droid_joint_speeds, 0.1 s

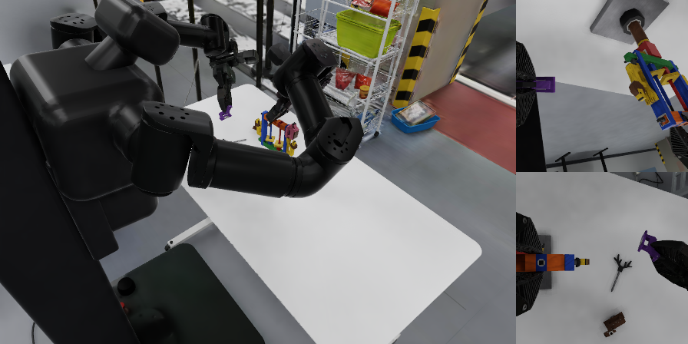R joints -73 -27 65 -103 -15 61 70, 460 32 250, -7 50 -86, 99 12 -1, 18. L joints -80 43 -96 -54 47 40 -103, 412 237 191, -50 -73 -47, -54 -15 82, 7. Camera -163 -689 924, 45 57 -69, 79 -61 1

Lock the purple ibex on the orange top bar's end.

[0.00, 0.00, 0.00, 0.00, 0.00, 0.00, 0.00, 1.00, -0.22, -0.25, -0.82, 0.38, 1.22, 0.10, 0.00, 1.00]
